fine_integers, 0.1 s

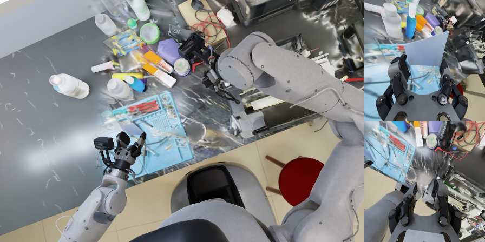R 469 -157 292, 25 28 -92, 49 -86 -13, 40. L 388 163 159, 76 -46 -45, -30 -87 39, 76. Camera 276 -103 1005, 12 10 -99, -31 -94 -13
46856,-15679,29201,-27985,-6948,-4700,4023,38842,16311,15867,23130,-1071,12558,7612

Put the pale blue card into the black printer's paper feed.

45713,-11851,29241,-27903,-7260,-4401,3704,40190,11645,16440,21828,-3554,13366,6954
